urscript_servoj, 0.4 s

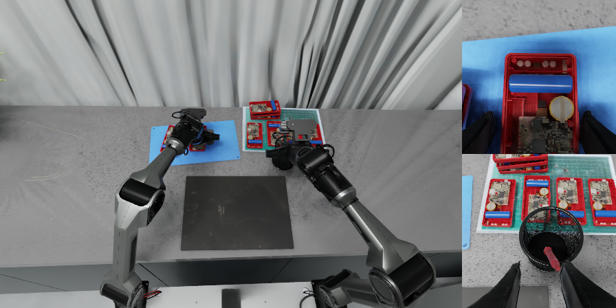R joints 26 79 -75 -23 53 32, 358 -179 175, 70 -1 -72, 1 -100 2, 31. L joints -24 124 -109 13 53 -30, 518 124 17, 55 1 -84, 0 -100 -2, 71. Camera -95 18 821, 56 -2 -83, -1 -100 2
servoj([0.4460, 1.3757, -1.3008, -0.3972, 0.9225, 0.5661]) # right
rq_move(176) # right
servoj([-0.4200, 2.1639, -1.9035, 0.2323, 0.9189, -0.5288]) # left
rq_move(73) # left

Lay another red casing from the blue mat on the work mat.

servoj([0.4142, 1.3152, -1.2296, -0.3838, 0.8507, 0.5352]) # right
rq_move(177) # right
rq_move(76) # left
